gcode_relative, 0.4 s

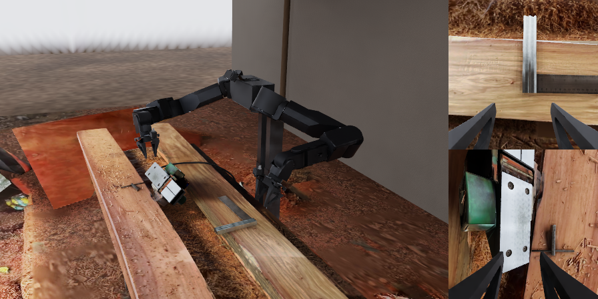R 599 -17 237, -7 34 -94, 98 19 0, 42. L 274 481 186, 56 6 -83, 11 -99 0, 63. Base. Camera 902 1725 898, -33 -88 -34, -93 36 0

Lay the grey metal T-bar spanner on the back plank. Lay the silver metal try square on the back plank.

T1 G91 G1 X0.0 Y0.0 Z0.0 A0.0 B0.0 C0.0 S42.3
T2 G91 G1 X0.0 Y0.0 Z0.0 A0.0 B0.0 C0.0 S62.4
M100 (base) 19.6 -1.3 0.0
